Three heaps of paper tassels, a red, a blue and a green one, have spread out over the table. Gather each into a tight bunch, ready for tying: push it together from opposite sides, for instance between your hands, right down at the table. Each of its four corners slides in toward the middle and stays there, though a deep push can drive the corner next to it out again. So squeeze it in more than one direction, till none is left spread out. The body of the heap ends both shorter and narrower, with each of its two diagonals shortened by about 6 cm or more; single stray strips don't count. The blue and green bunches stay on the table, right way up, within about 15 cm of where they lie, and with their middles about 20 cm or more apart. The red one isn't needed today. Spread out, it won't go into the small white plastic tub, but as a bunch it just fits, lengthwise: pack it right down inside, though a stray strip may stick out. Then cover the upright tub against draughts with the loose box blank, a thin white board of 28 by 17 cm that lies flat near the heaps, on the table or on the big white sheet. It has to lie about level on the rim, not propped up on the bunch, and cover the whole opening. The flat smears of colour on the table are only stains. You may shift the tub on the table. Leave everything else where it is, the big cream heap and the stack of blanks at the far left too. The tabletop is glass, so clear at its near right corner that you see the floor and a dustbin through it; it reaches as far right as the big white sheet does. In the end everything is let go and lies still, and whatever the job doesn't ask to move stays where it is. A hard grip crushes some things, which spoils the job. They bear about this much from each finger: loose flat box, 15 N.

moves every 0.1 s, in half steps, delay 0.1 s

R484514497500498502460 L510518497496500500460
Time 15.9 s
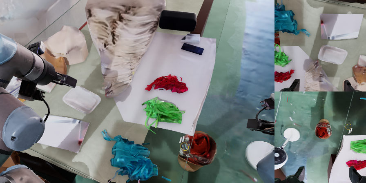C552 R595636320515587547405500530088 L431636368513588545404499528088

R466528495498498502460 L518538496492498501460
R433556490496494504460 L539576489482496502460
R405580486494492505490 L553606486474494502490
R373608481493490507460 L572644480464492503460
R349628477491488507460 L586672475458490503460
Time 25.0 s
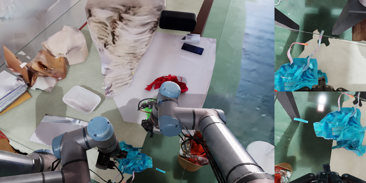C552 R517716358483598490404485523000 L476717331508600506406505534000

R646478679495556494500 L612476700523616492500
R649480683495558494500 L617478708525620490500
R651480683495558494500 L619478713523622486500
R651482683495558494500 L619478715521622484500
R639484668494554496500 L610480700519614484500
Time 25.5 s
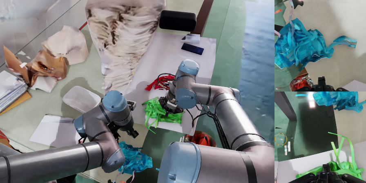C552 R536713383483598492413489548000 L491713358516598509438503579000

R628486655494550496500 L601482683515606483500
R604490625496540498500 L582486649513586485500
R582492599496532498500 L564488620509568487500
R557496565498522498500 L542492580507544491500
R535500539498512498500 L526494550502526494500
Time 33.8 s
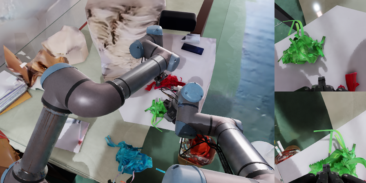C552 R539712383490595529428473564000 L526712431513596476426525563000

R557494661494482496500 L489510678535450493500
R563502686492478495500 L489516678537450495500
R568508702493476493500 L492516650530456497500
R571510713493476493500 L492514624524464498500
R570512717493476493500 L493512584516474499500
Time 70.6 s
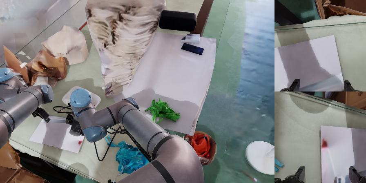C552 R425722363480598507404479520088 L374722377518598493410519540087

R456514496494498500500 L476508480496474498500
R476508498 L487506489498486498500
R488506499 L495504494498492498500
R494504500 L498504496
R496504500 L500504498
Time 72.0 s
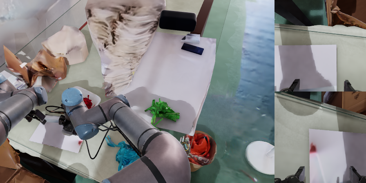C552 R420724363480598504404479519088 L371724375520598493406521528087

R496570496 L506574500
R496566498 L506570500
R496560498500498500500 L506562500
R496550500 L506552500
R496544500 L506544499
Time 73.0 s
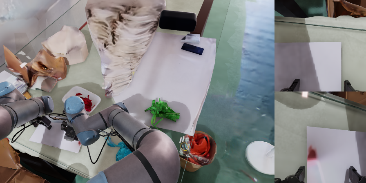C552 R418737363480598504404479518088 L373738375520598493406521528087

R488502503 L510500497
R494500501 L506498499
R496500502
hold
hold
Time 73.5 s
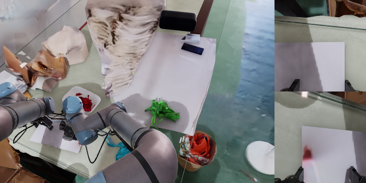C552 R416738363480598504404479519088 L374738374520598493406521528088

hold
R498490500 L502490500
R500478500 L502478500
R500456500 L502456500
R498432500 L500434502
R498408502 L500416502
R498396502 L500402502
R498402502 L500408502
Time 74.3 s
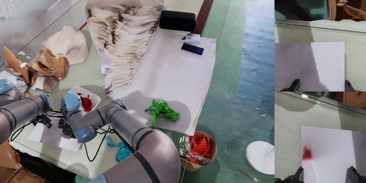C552 R416730363480598504404480519088 L375730374520598493406521528088

R498412502 L500418502
R498436500 L500442500
R498458500 L500462500
R498474500 L502478500
R498484500 L500488500
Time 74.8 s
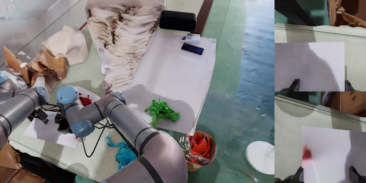C552 R416721363480598504404480519088 L375721374520598493406521528088

R498488502 L500494502
R498490502 L500496502
R498492502
R498492502
R498492500
R498492500
R498492500
R498492500
R498494500
R498494500
R498494500
R498494500
R498494500
R505494512500502500500 L509498515500502500500
R512494523500504500500 L515498531500504500500
R522494544500508500500 L529498557500508500500
R533496561500512500500 L540500578500512500500
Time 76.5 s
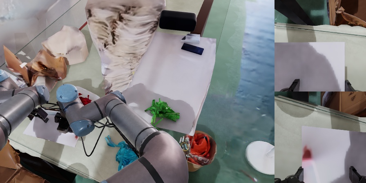C552 R417719365480598504404480520088 L376719376520598493406521529088

R540498574500516500500 L548500594500514500500
R543498582500518500500 L554500605500516500500
R547498586502518500500 L557500611500518500500
R549498590502518500500 L559500613500518500500
R549498590502518500500 L559500615500520500500
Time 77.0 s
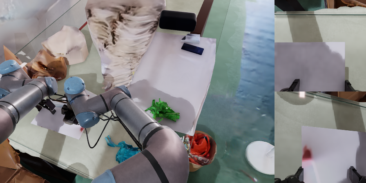C552 R422719375481598505406480527088 L382719389519598492409521535088

R549498590500520500500 L561500615500520500500
R549498590500520500500 L561502615500520500500
R549498592500520502500 L561502615500520500500
R547500590500518502500 L559502613500518500500
R547500588500518500500 L559500611500518500500
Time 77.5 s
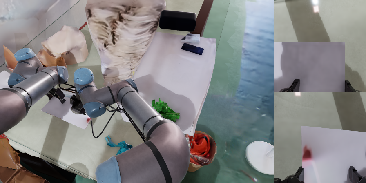C552 R430719390481598508409480537088 L392719408518598490413521545088

R540502578500516500500 L552502599500516500500
R535504565500514500500 L545504584500514500500
R526512548500510500500 L533512561500510500500
R519518536500506500500 L525518542500508500500
R512526521 L514524525
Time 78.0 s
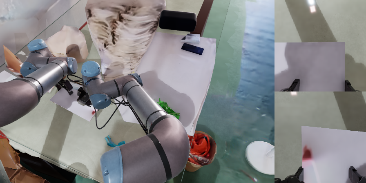C552 R436720399482598509412480543088 L398720421517598489416521551088

R507530513 L509528515
R503524508 L505522508
R502516504 L503516506
R502512502 L502510502
R502506502 L502506500
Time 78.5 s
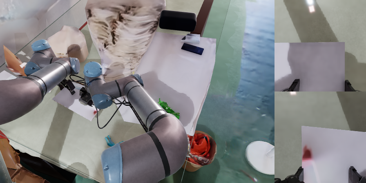C552 R436723401482598509412480544088 L399723423517598489417520552088

R502504500 L502504500
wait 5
R508498497 L492502505
R519496492 L481502510
R525490486 L473496516
R530480482 L466488519
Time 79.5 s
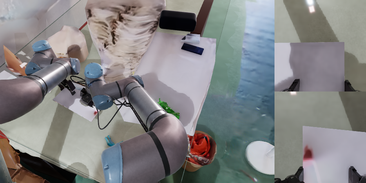C552 R437724401482598509412480544088 L399724423517598488417521552088

R530458482 L466464519
R530438482 L468442519
R532406483 L466410521
R534382479 L462382523
R536368479 L462364523
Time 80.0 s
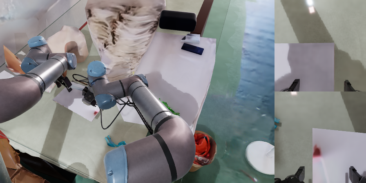C552 R442718398482598509412480544088 L395719426517598488417521552088

R536362477 L460358523
R532378481 L464376519
R525394484 L471394516
R517426489 L479426512
R511452493 L485450507
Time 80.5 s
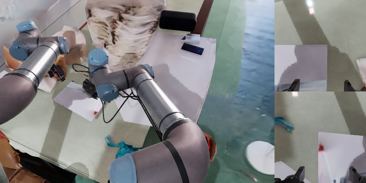C552 R447699395482598509412480544088 L390699429517598488417521552088

R506470497 L490470505
R504482498 L492482503
R502488500 L494488501
R502492500 L496490502
R500494500 L496492502
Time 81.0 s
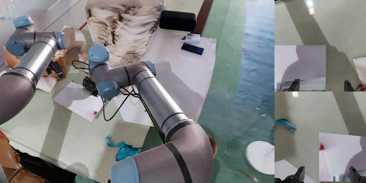C552 R448696394482598509412480544088 L389697430517598488417521552088

R500496500 L498494502
hold
hold
hold
hold
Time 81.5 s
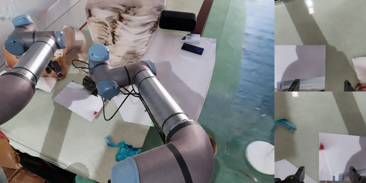C552 R448695394482598509412480544088 L388695430517598489417521552088

hold
hold
hold
hold
hold
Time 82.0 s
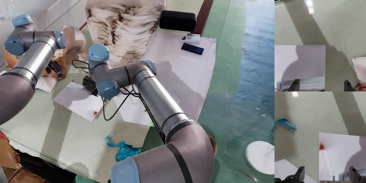C552 R448695394482598509412480544088 L388695430517598489417521552088

hold
hold
hold
hold
hold
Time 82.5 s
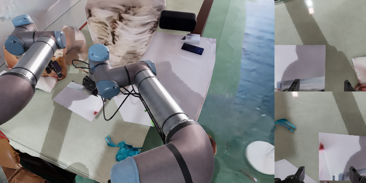C552 R448695395482598509412479544088 L388695430517598489417521552088

done
